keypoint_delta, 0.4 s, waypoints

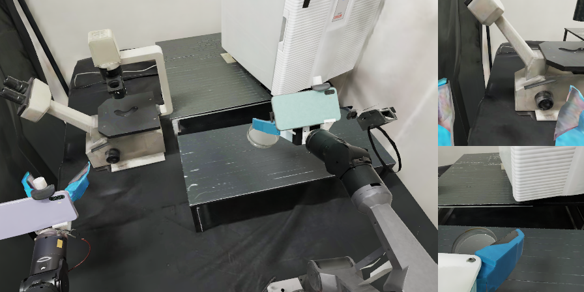R 159 539 574, -21 43 88, 97 3 22, 116. L -407 574 434, -28 8 96, 96 -1 28, 109. Camera 776, 0 75 66, 100 1 0

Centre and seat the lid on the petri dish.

R495522471502507496492501500 L494492499497493503490493495
